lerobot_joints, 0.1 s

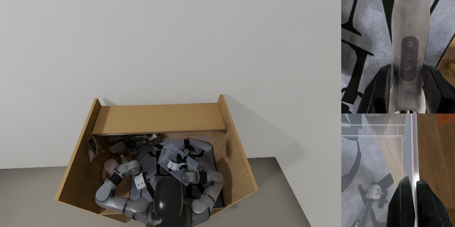R joints -75 -50 57 -42 71 78 -54, 329 -41 200, 91 26 -34, 40 -28 87, 3. L joints -80 98 -67 -23 -15 -32 -84, 180 180 159, -8 -12 -99, -43 90 -8, 30. Camera -92 -8 1129, 64 2 -77, 3 -100 0
{"right_j1.pos": -75.3, "right_j2.pos": -49.6, "right_j3.pos": 56.7, "right_j4.pos": -42.4, "right_j5.pos": 70.6, "right_j6.pos": 78.0, "right_j7.pos": -53.9, "right_grip.pos": 4, "left_j1.pos": -79.7, "left_j2.pos": 97.6, "left_j3.pos": -67.5, "left_j4.pos": -22.6, "left_j5.pos": -15.0, "left_j6.pos": -32.3, "left_j7.pos": -84.3, "left_grip.pos": 37}

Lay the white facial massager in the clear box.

{"right_j1.pos": -69.9, "right_j2.pos": -41.3, "right_j3.pos": 50.0, "right_j4.pos": -34.3, "right_j5.pos": 79.9, "right_j6.pos": 70.8, "right_j7.pos": -57.0, "right_grip.pos": 0, "left_j1.pos": -79.7, "left_j2.pos": 97.6, "left_j3.pos": -67.5, "left_j4.pos": -22.6, "left_j5.pos": -15.0, "left_j6.pos": -32.3, "left_j7.pos": -84.3, "left_grip.pos": 0}
